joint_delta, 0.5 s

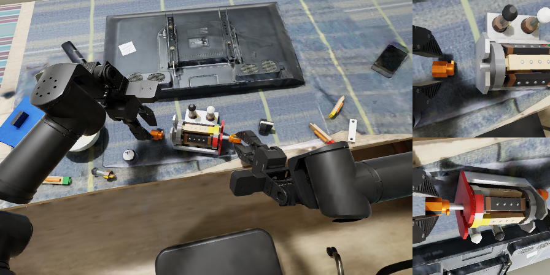R joints -67 -59 85 -149 -61 72 -38, 417 -116 60, 74 22 -64, 68 -22 70, 29. L joints -73 40 -70 -85 -4 24 -90, 505 152 53, -7 -22 -97, -95 33 0, 37. Camera 184 30 691, 38 -7 -92, -17 -98 0

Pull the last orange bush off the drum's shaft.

R465393527465551436628471 L500500500500500500500501
